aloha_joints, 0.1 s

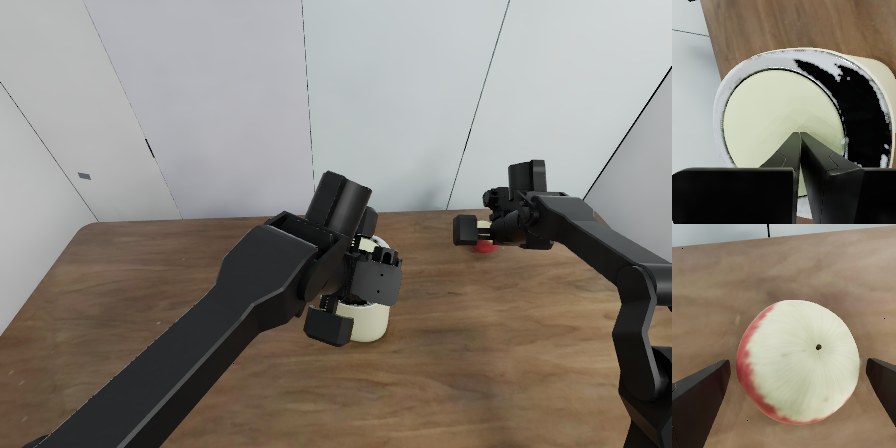R joints -8 119 98 -33 0 0, 534 -323 46, 58 -8 -81, -14 -99 -1, 85. L joints -35 96 92 -46 0 80, 371 -6 163, 53 -36 -77, -72 29 -63, 0. Camera 58 43 574, 72 -5 -69, -7 -100 -1
[-0.608, 1.676, 1.612, -0.810, -0.006, 1.395, 0.00, -0.136, 2.076, 1.711, -0.577, -0.006, 0.006, 0.99]

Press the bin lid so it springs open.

[-0.609, 1.664, 1.563, -0.762, -0.004, 1.405, 0.00, -0.136, 2.123, 1.731, -0.546, -0.006, 0.011, 1.00]
